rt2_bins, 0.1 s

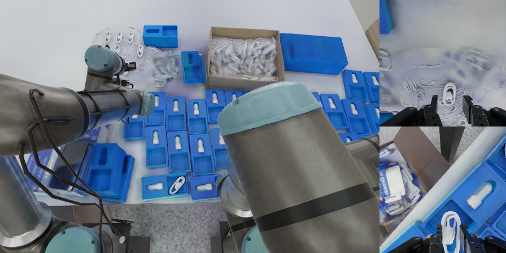R 217 -519 62, 0 0 -100, 74 68 0, 28. L 672 224 88, 57 4 -82, -7 100 1, 40. Camera 24 -38 849, 44 -2 -90, -1 -100 1

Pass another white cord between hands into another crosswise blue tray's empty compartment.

0 128 129 122 127 128 129 255 131 128 123 128 128 128 137
